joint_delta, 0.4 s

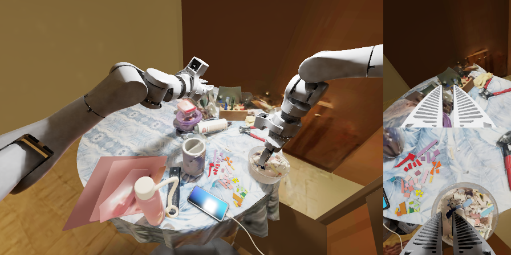R joints 62 -57 -128 -103 100 -67 -2, 455 -288 107, 2 2 -100, 65 -76 -1, 23. L joints 2 40 47 -122 -57 53 22, 678 -52 344, 79 -50 -36, -60 -73 -32, 23. Base. Camera 56 24 647, 75 -1 -66, -1 -100 1

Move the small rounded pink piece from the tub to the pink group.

R515523449539526525498502 L500500500500500500500501 B500500500
